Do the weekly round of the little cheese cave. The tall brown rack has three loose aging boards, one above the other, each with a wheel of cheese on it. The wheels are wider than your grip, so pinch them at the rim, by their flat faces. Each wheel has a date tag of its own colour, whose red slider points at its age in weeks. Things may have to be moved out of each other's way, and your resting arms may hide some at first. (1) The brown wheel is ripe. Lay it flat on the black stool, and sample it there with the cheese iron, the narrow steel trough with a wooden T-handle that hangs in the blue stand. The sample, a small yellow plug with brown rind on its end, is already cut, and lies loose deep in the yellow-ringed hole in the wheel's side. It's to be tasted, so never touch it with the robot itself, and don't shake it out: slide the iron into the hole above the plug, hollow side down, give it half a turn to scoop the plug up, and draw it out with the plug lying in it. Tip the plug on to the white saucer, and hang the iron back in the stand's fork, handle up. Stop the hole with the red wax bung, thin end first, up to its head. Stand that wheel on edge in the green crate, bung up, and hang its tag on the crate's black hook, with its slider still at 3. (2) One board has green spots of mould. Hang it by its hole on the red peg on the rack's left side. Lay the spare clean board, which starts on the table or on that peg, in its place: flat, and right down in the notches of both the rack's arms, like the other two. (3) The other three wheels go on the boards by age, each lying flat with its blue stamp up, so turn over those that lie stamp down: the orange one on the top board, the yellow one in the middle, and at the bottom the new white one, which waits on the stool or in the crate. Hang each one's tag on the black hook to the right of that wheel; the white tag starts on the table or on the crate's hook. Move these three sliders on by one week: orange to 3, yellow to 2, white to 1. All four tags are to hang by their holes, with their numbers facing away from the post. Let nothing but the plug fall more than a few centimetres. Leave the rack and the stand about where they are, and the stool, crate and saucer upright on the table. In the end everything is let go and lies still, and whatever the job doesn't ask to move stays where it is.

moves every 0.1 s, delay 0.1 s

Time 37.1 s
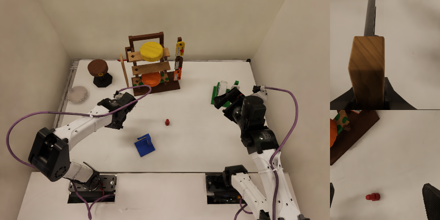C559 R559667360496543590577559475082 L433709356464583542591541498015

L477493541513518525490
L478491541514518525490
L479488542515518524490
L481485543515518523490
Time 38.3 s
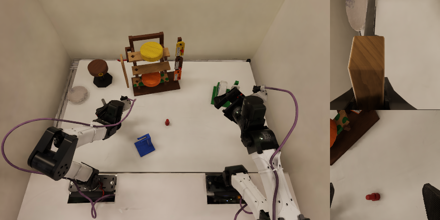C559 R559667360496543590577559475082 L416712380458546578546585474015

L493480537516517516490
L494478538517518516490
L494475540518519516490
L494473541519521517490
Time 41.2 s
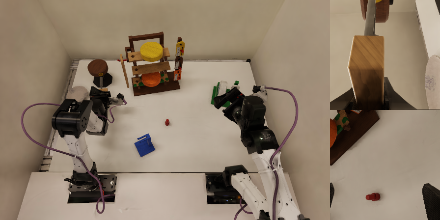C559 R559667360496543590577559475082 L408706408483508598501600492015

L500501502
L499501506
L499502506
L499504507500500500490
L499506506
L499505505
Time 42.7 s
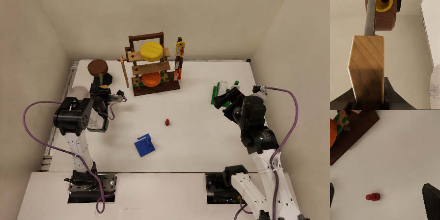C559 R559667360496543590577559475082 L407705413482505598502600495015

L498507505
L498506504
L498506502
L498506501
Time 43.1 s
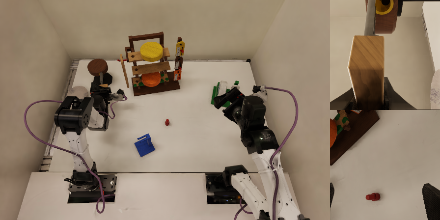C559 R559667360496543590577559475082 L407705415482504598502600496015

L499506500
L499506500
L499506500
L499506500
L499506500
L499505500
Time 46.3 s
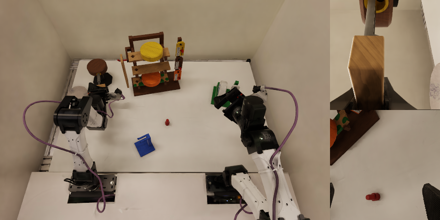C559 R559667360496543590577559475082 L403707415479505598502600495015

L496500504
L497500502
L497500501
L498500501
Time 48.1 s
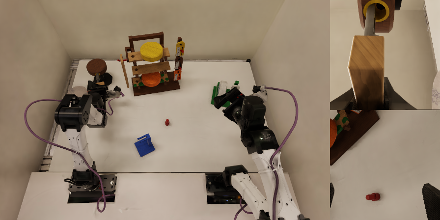C559 R559667360496543590577559475082 L402707419477503597502600497015

L499501506501500500490
L499501505
L498501506
L497500507502499500490
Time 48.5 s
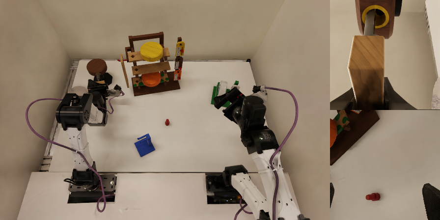C559 R559667360496543590577559475082 L401707421477503597502600498015

L498501506
L498501507
L498500506
L498499504
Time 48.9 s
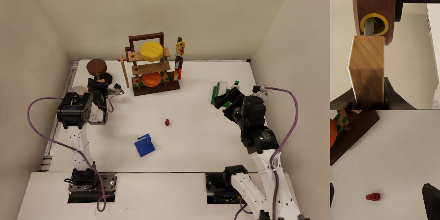C559 R559667360496543590577559475082 L401707424477501597502600499015

L499500502
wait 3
L500503500503500492490
L500505501505500484490
L501507501507501477490
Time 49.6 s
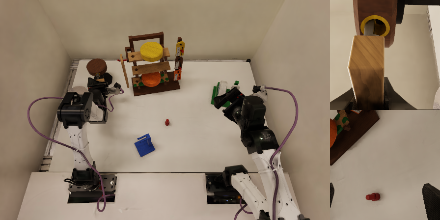C559 R559667360496543590577559475082 L401707424477501597504600500015

L502509501508501473490
L502509500508501470490
L503510500509501469490
L504510501509501469490
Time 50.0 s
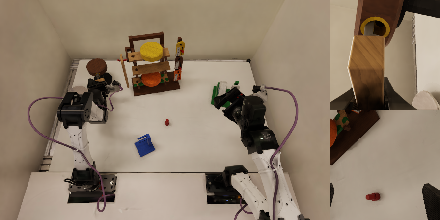C559 R559667360496543590577559475082 L401709425477501597526596505015

L504510501509501468490
L505509501509501468490
L506509501509501468490
L507509501509501468490
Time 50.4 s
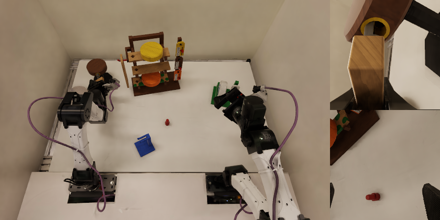C559 R559667360496543590577559475082 L401711425477501597551585511015

L507508501509501468490
L508508501509501468490
L508507501509501468490
L509506502509501468490
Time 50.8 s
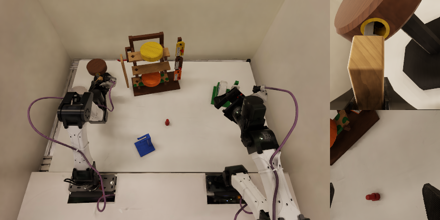C559 R559667360496543590577559475082 L402713425478501597572567516015

L509506502509501468490
L509505502509501468490
L510505502509501468490
L510504502509501469490
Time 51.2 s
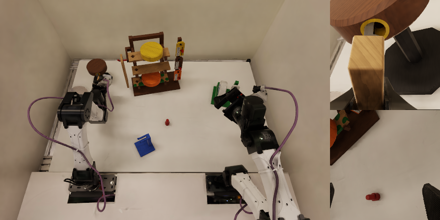C559 R559667360496543590577559475082 L404714426478501598588543519015

L510503502509501469490
L511502502509501469490
L511502502509501468490
L511501502509501468490
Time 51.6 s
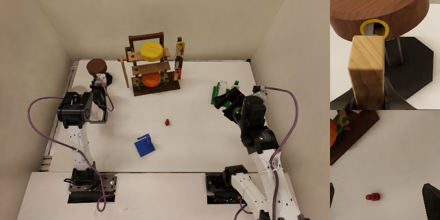C559 R559667360496543590577559475082 L406715426478501598597513521015

L511500502509501468490
L511500502509501469490
L511499502509501469490
L511498502509501469490
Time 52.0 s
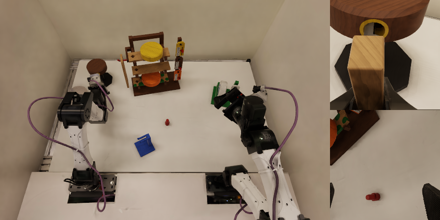C559 R559667360496543590577559475082 L408715426479501598597488521015

L511498502509501469490
L510497501509501469490
L510496501509501468490
L510496501509501468490
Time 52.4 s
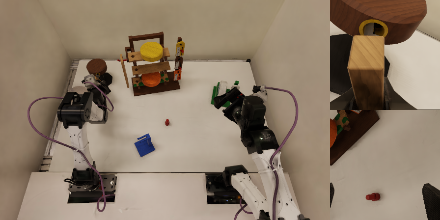C559 R559667360496543590577559475082 L410715427479500598590460519015

L510495501509501469490
L509495501509501469490
L508494501509501469490
L508493500509501469490
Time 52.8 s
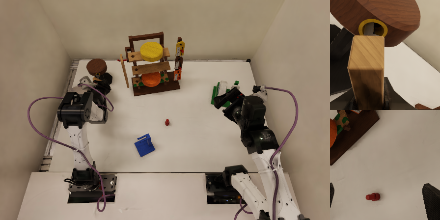C559 R559667360496543590577559475082 L412714427479500598575436516015

L508493500509501469490
L507492500509501469490
L506492500509501469490
L506491500509501469490
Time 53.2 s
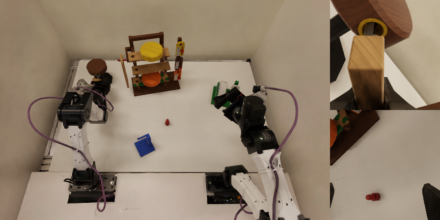C559 R559667360496543590577559475082 L414712428479499598554416511015

L505491500509501469490
L504491499509501469490
L504491499509501470490
L503491499508501470490
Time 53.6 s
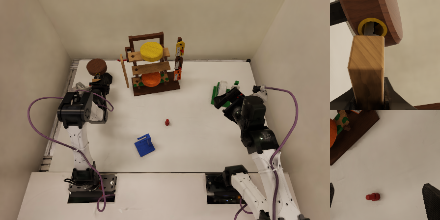C559 R559667360496543590577559475082 L415710428479499598528404505015

L503490499508501470490
L502493499506501477490
L502495499504501485490
L502497499502501492490
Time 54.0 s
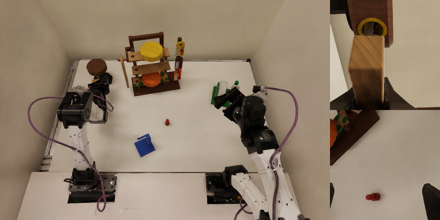C559 R559667360496543590577559475082 L415709428479498598504400499015

L501499499501501495490
hold
hold
hold
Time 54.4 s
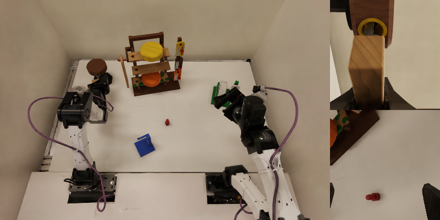C559 R559667360496543590577559475082 L415708428478498598499400498015

hold
hold
hold
hold
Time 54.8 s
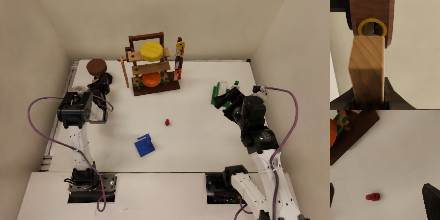C559 R559667360496543590577559475082 L415708428478498598498400498015

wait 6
L502502496
L502503494499500501490
L502504492
L502502493
L502501495
L502501496
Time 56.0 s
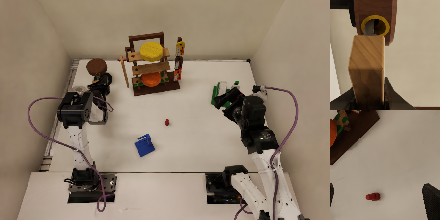C559 R559667360496543590577559475082 L415709427479499598498400498015

L502501497
L502501497
L501501497
L501501497
L501501498
L501501499
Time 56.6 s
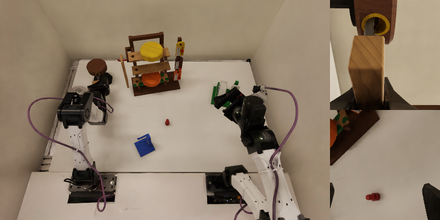C559 R559667360496543590577559475082 L415709426479498598498400498015

hold
hold
hold
L500501497498500500490
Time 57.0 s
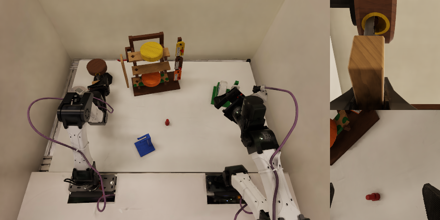C559 R559667360496543590577559475082 L416709426479498598499400498015

L501501494
L501501494
L502501494498500499490
L501501494
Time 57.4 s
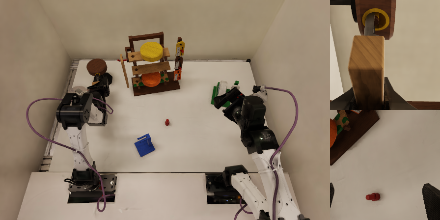C559 R559667360496543590577559475082 L416709424479500598499400499015

L501501493498500500490
L501502493
L502502493498500499490
L501502494
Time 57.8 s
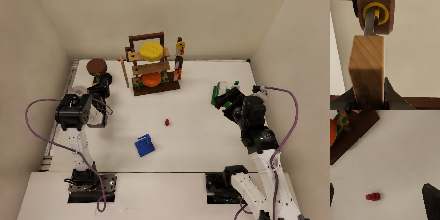C559 R559667360496543590577559475082 L416708422480501598499400501015

L501502497
L500502499
L500502501
L500502501
